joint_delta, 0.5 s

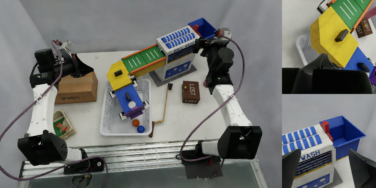R joints -4 77 65 20 -2 0, 455 -335 381, 99 -5 15, -5 -100 0, 82. L joints 7 84 85 -34 49 -7, 383 222 313, 65 -68 -35, -47 -72 51, 0. Camera -141 10 932, 51 -3 -86, -7 -100 -1

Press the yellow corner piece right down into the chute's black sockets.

R500502500496500499501 L424646662525435466501
